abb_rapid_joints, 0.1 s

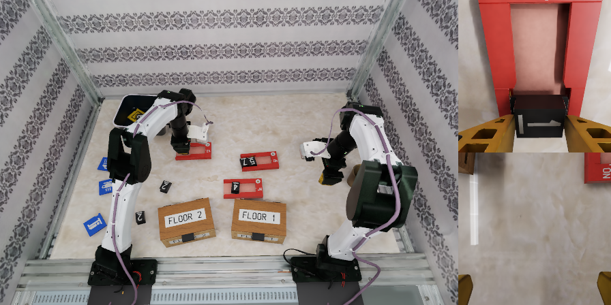R joints -11 95 78 -78 -18 -105, 279 -307 134, -1 32 -95, 100 6 0, 88. L joints -20 138 122 -75 0 70, 440 148 43, 0 1 -100, -100 -2 0, 33. Camera -167 -41 893, 56 2 -83, -1 -100 -3
T_ROB_R: MoveAbsJ [-11.0,94.5,78.0,-78.1,-18.5,-104.9], vmax, fine, tool0;
T_ROB_R: g_MoveTo 87.7;
T_ROB_L: MoveAbsJ [-20.2,137.8,122.4,-74.5,0.4,69.8], vmax, fine, tool0;
T_ROB_L: g_MoveTo 33.3;

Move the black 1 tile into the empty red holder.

T_ROB_R: g_MoveTo 87.8;
T_ROB_L: MoveAbsJ [-20.1,137.8,121.7,-74.0,0.4,69.7], vmax, fine, tool0;
T_ROB_L: g_MoveTo 26.9;
